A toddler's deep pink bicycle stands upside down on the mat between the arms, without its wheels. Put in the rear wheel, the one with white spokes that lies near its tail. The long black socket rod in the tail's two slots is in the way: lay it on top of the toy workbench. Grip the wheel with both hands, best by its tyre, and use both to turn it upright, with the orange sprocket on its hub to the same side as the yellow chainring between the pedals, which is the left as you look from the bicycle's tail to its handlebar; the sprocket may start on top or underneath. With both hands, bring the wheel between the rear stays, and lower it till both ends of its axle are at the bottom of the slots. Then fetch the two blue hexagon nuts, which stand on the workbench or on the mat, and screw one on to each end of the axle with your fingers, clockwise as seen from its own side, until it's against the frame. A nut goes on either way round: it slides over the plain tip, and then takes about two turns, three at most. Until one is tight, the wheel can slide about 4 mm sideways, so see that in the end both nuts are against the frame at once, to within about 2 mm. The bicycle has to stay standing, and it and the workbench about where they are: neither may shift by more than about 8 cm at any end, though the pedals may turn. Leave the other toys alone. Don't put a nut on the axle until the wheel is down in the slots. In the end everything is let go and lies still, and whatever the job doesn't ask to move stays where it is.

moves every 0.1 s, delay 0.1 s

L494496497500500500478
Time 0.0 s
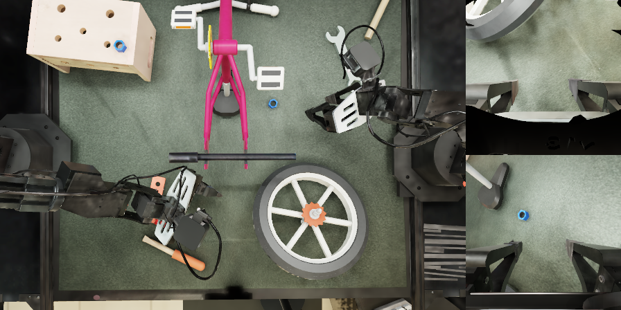C588 R547662281448583517422462450058 L492667223569569480540486591058

L488492493500500500478
L486483486498500502488
L488476481495498504500
L498469482494497511500
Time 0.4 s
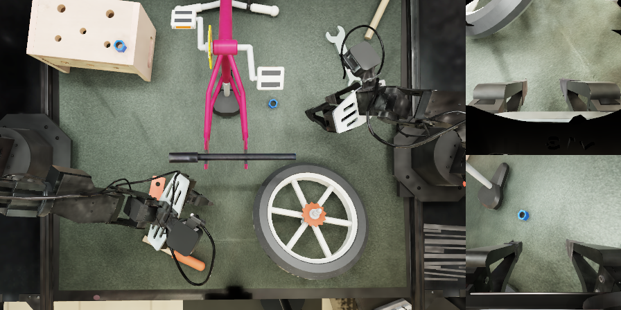C588 R547662281448583517422462450058 L487665220566572480540488591037

L510463483493495516500
L515457493498494518500
L516454503504494517500
L515451515513496515500
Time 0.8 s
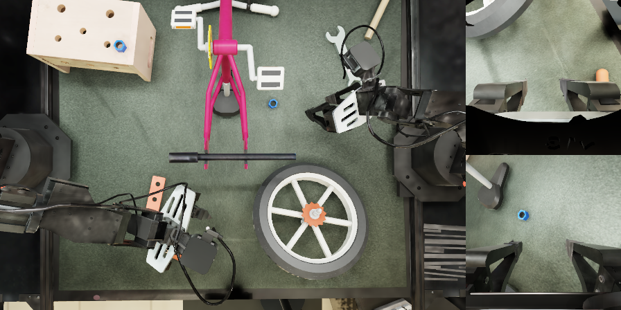C588 R547662281448583517422462450058 L488655215551584480537500593037

L514451522518498514500
L513450531518496515500
L514448537516493516500
L514450548509486517500
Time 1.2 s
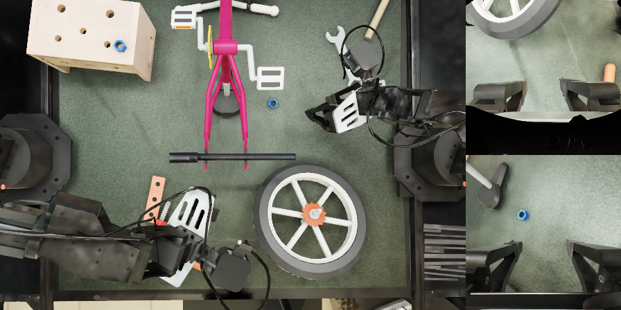C588 R547662281448583517422462450058 L491639222532595498535490593037

L514453557504479517500
L510457562497475517500
L506461561493474516500
L503477547493480511500
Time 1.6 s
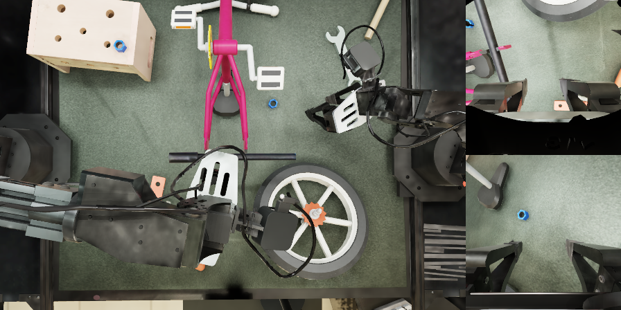C588 R547662281448583517422462450058 L495625240508599506516493598037

L501493532495486507500
L501498515497493502500
L502496506499497500500
L502493503
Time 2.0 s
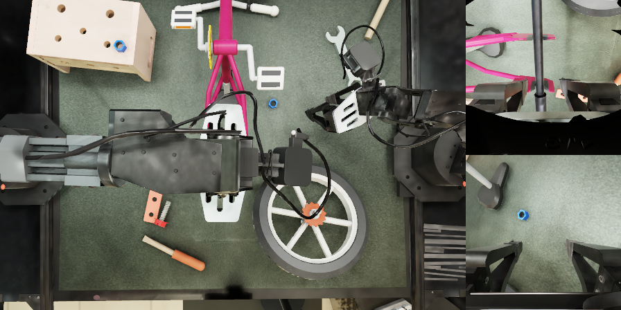C588 R547662281448583517422462450058 L495623250497600501501499600037

L502493503
L503493503500499497500
L502493503
L502493503
L501493502
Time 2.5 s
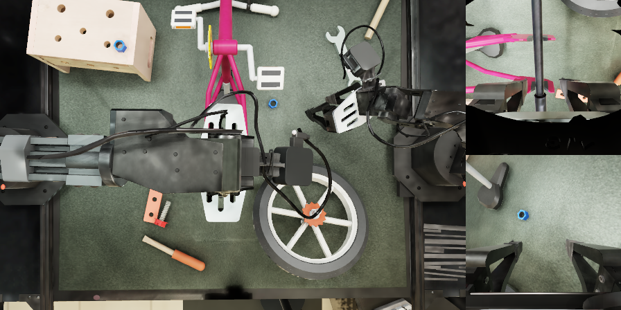C588 R547662281448583517422462450058 L495623250497600501501499600037

L501495502
L500496502
L500496501
L500497501
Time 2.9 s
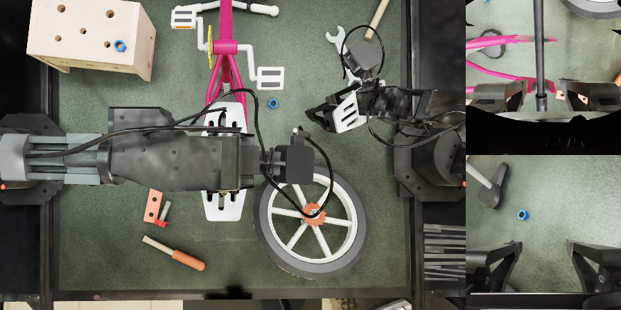C588 R547662281448583517422462450058 L495623250498600501501499600037

hold
hold
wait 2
L501507500
L501514501500499500500
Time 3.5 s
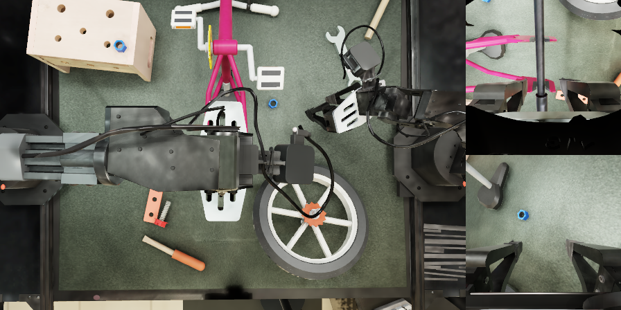C588 R547662281448583517422462450058 L496622250499600501501499600037

L501522501
L500527502500498501500
L499525501
L498524500
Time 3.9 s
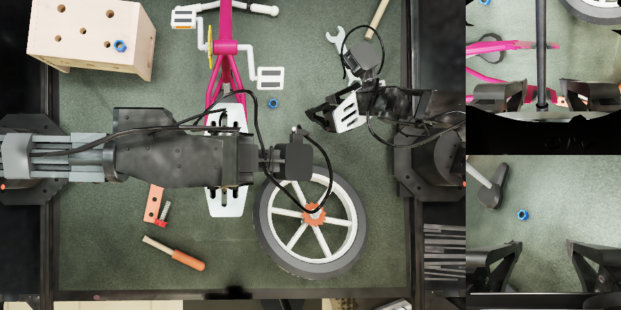C588 R547662281448583517422462450058 L497628251501600501499499600037

L497516500
L497510500
L497506500500500501493
L497505500500500501493
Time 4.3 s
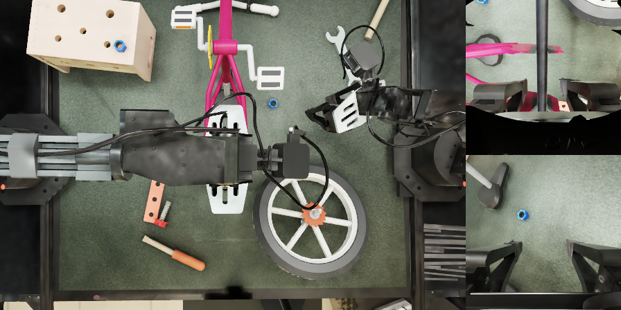C588 R547662281448583517422462450058 L497632251501600501499499600035

L497505500500500501486
L498503500500500501486
L499501500500500501486
L499501500500500501488
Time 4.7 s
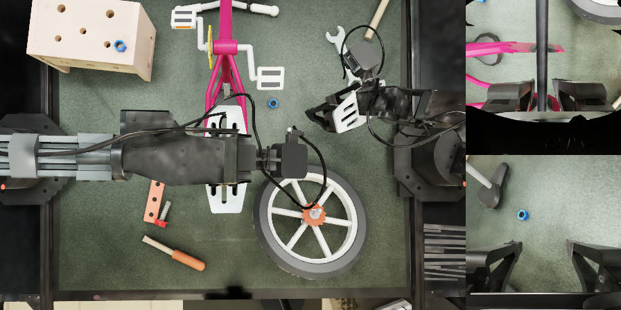C588 R547662281448583517422462450058 L496633251500600501499499600017

L500500500500500500490
L500501499500500500492
L500501499500501500495
L500501499500500500495
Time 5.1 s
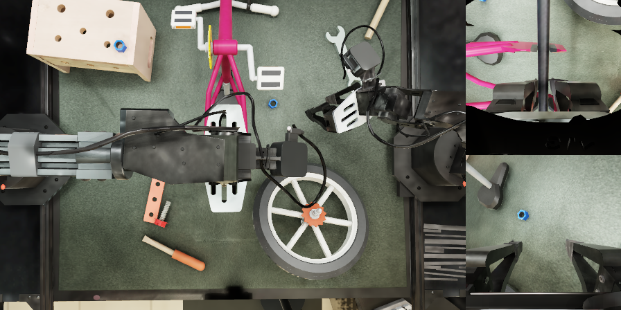C588 R547662281448583517422462450058 L496633251500600501498499600012

L500490499
L500479499
L501469499
L502464500
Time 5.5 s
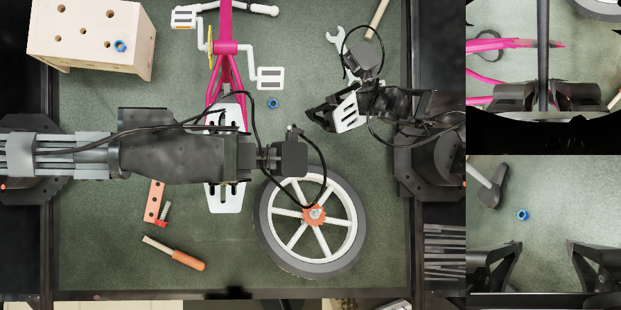C588 R547662281448583517422462450058 L495629251499600501498499600012

L502475500
L503488499
L503495499
L503498499
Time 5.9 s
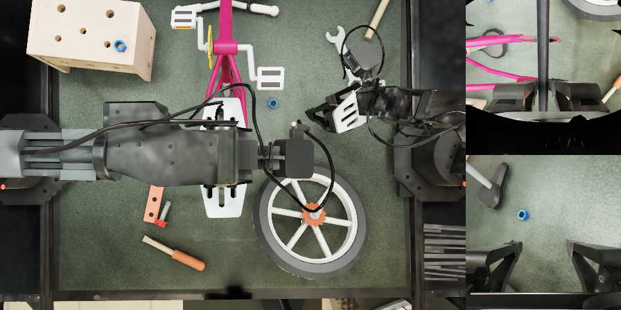C588 R547662281448584517422462450058 L495622251500600500498500600012

L503499499
L503498499
L502499499
L502501499
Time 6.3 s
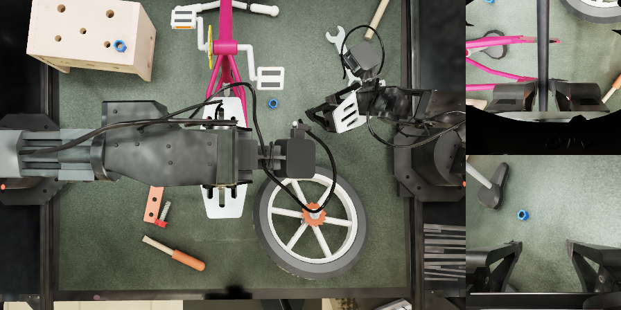C588 R547662281448584517422462450058 L496621251500600500498500600012

hold
L501502499
hold
hold
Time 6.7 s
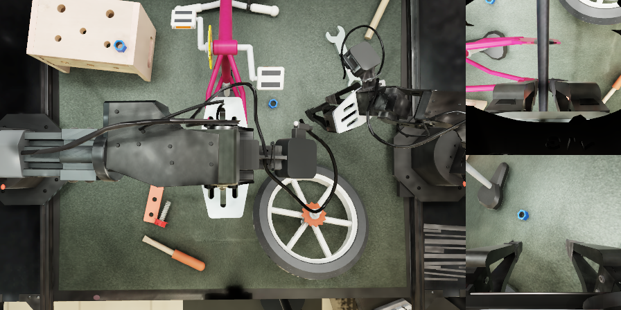C588 R547662281448584517422462450058 L496621251500600501498499600012

hold
L496489505502502500490
L493479511503504499490
L482468525507508498490
L473459537509510496490
L465454547510509495490
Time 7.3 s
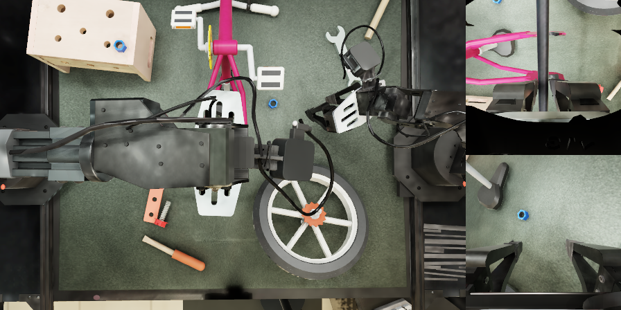C588 R547662281448584517422462450058 L493616255501600506506494600012

L461458552510507497490
L457464554508503498490
L456469553506501498490
L454476555500495498490
